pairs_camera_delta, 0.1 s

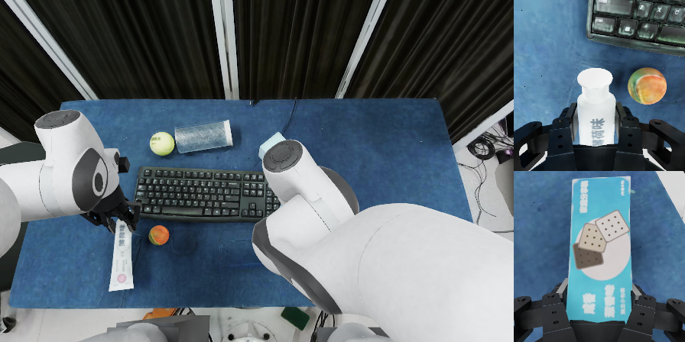R 149 138 786, 33 50 80, -41 84 -36, 49. L -324 133 783, 2 67 74, 100 -7 4, 34. Camera 873, 1 -38 -92

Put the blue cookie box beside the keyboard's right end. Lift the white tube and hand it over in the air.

R: position x=+3 y=-13 z=+7 rotation rx=-0.2 ry=+3.9 rz=+8.1 grip=-1 | L: position x=+16 y=-7 z=-3 rotation rx=+0.0 ry=-1.3 rz=-3.2 grip=-34
